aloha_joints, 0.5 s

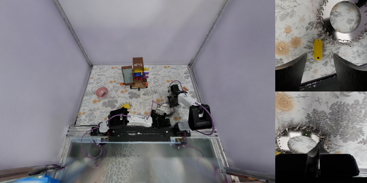R joints 7 81 42 -41 1 1, 217 -283 26, 19 1 -98, 10 -100 1, 0. L joints -87 122 87 -32 -42 -62, 117 -151 31, 70 -24 -68, -29 -96 4, 66. Camera -173 -1 957, 51 2 -86, 1 -100 -2
[-1.514, 2.136, 1.527, -0.567, -0.738, -1.090, 0.74, 0.118, 1.418, 0.740, -0.711, 0.011, 0.022, 0.00]

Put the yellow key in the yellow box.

[-1.509, 2.159, 1.523, -0.566, -0.729, -1.087, 0.74, 0.127, 1.460, 0.700, -0.708, 0.014, 0.048, 0.00]
